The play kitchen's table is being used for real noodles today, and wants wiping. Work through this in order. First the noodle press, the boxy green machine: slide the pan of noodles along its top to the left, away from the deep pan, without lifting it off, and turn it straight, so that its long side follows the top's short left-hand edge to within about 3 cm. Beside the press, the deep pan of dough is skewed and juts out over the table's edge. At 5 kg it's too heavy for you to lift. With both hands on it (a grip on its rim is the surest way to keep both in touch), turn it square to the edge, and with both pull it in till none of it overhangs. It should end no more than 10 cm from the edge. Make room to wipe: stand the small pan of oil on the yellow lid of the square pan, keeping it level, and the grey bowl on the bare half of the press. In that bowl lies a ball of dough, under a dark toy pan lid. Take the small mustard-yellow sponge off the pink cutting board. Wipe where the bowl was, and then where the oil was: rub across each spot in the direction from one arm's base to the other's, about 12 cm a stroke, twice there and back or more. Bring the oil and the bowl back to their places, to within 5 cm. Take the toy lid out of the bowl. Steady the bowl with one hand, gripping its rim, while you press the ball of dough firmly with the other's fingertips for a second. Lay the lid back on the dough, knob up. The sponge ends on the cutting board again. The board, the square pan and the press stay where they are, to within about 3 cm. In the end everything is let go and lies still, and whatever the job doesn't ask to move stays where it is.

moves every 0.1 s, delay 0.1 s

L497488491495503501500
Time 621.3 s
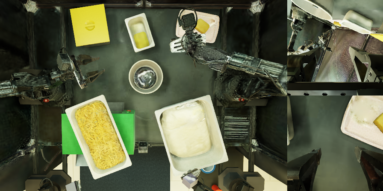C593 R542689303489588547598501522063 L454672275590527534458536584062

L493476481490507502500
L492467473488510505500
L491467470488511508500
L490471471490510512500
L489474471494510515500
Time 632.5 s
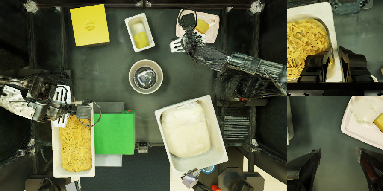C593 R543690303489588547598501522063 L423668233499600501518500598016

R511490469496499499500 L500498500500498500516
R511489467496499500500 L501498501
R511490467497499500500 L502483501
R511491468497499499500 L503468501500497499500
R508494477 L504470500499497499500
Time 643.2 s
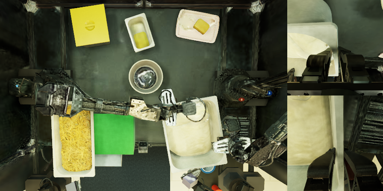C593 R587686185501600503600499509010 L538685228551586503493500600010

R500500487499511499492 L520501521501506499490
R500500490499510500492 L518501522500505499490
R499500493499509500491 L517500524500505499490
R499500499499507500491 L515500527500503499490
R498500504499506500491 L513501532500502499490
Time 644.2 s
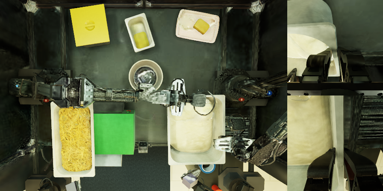C593 R589686188501600501600499497010 L546685237550586494509502600010

R496500529501504500492 L504500551502496499490
R495500522501504500492 L503500544501496499490
R495500519501503500492 L503500541501496499490
R496500518501503500492 L502499539501496499490
R496500518501503500492 L502500539501496499490
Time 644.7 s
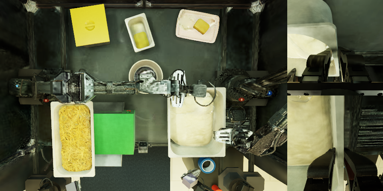C593 R589686195502600501600498497010 L546686245550586495508501600010

R495500514501503500492 L502499535501496499490
R495500513501503500492 L502500535501496499490
R495500513501503500492 L501500534502496500490
R495500514501503500492 L502499536502496499490
R495500512501504500492 L502500534501496499490
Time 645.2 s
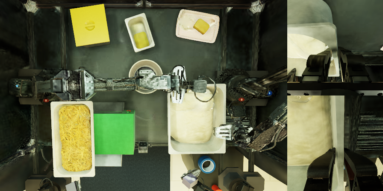C593 R589686199502600501600498497010 L546686249550586495508501600010

R495500511501504500491 L502500533501496499490
R495500511501504500491 L502499532501496499490
R495499509501504501491 L502499530501496499490
R496500507501503500491 L502500529501496499491
R496500506501503500491 L502500527502496499491
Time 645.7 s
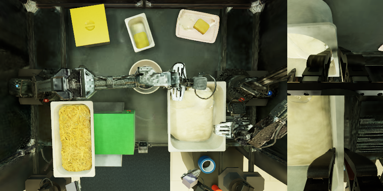C593 R589686201502600501600498497010 L546686251550586494508502600010

R496500505501503500491 L502500526502496499491
R495500506501503500491 L502500527502496499491
R495500506501503500491 L502500526501496499491
R496500505501503500491 L502500526501496499491
R496500505501503501491 L501500526502496499491
R497500503501502500529 L502499526501496499491
R498499501500501500529 L502499526501496499491
R499499500500500500522 L502500526502496499491
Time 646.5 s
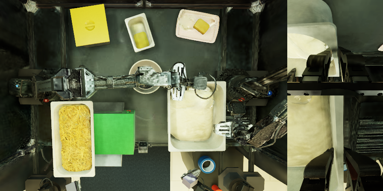C593 R590686201503600502600497496025 L546686251550587495508502600010

R499499498 L502499526502496498491
R498484499 L501500526501496499491
R498469500 L502500526501496499491
R496467498 L502499526502496498491
R494467506498498502500 L502499526502496498491
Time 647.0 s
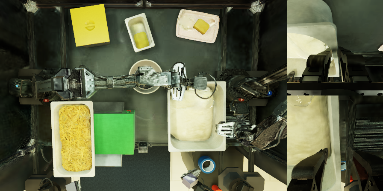C593 R591679202504600503600496496038 L546686251550587495508502600010

R493466514499496502500 L502499526502496498491
R493472513499497502500 L502499526501496498491
R492479518499497502500 L502499526501496499491
R491482524499495502500 L502499526502496499491
R490482530500495503500 L501500526502496499491
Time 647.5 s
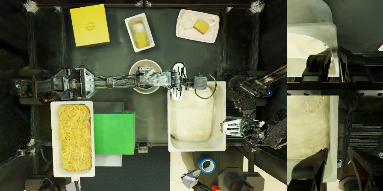C593 R590670208504600502600496503038 L547686251550587495508502600010

R490483532500495503500 L501500526501496499491
R490484532500495502500 L502499526501496498491
R490485533501495502500 L502499526502496498491
R490485533501496502500 L501500526502496499491
R491485533501495503500 L502499526501496498491
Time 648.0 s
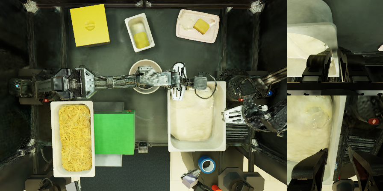C593 R589664224504600502599496516038 L547686251550587495508502600010

R490485534501495503500 L501499517501497499529
R490485535501495503500 L500499508501499499529
R490488536501496503500 L500497503499499499522
R491490537501496503500 L501492490
R491495535501497503525 L502475490
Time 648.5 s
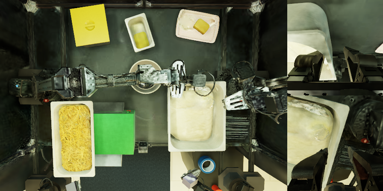C593 R587660238503600502596497527038 L546688254548588496508500600038

R491500534502497503525 L502460492498499498500
R492501525502498502514 L504456493498499497500
R493506527502497502500 L496458501497492496500
R493510531502495501500 L488463508495485495500
R493514536502496501500 L481466515495480494500
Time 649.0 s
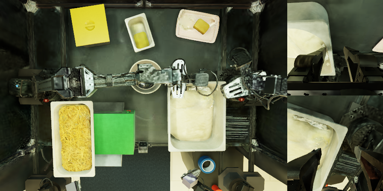C593 R585661248500600502594499535062 L543681254545589498504501600038

R494515537502496501500 L479469520495478493500
R494516536502495500500 L477476528496476493500
R494516537502496500500 L476483535496475494500
R495516536502495500500 L477487530495476494500
R495516537502495501500 L478488523495478493500
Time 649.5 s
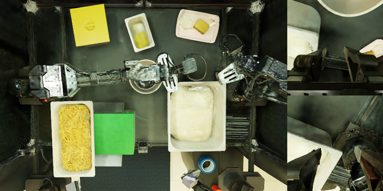C593 R583668263499600503590500544062 L531680265545589509467507594039

R495516536502495501500 L478490520495478493500
R495516537502495501500 L478490520496478494500
R496516537502495501500 L478492522496477494500
R496516537502495501500 L478493522496478494500
R496516537502495501500 L478494522496478494500
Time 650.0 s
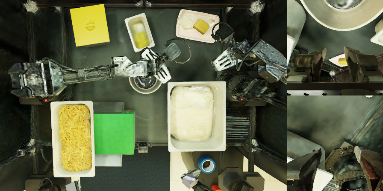C593 R581676277497600503585501553062 L520684275542588519438513577039

R496515537502494501500 L478495523495478494500
R495513538502494502500 L478496522496478495500
R494511540503495502500 L478496523496477495500
R494511541504495502500 L478497522496478495500
R494511541504494502500 L478498522496478495500
